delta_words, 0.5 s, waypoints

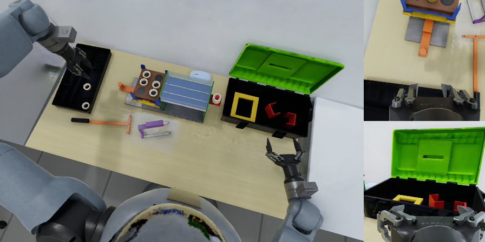R 403 831 198, -2 26 97, 100 0 2, 103. L -389 772 465, 17 98 -1, -8 0 -100, 47. Camera 948, 0 95 31, 100 0 0

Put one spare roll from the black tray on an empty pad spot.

L left 93 down 124 away 20 ccw 5
